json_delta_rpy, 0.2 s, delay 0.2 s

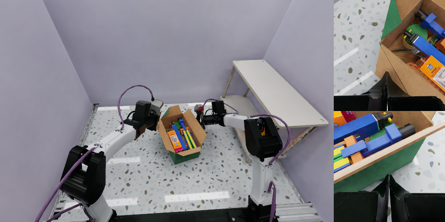R 470 -108 74, 21 91 -35, 97 -23 -2, 0. L 435 96 160, 69 -43 -58, -53 -85 0, 0. Camera -89 68 812, 68 -4 -73, -6 -100 0

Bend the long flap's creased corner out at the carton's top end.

{"left": {"position": {"x": -1.2, "y": 2.2, "z": 0.7}, "rotation": {"roll": 0.2, "pitch": -0.1, "yaw": 0.1}}}
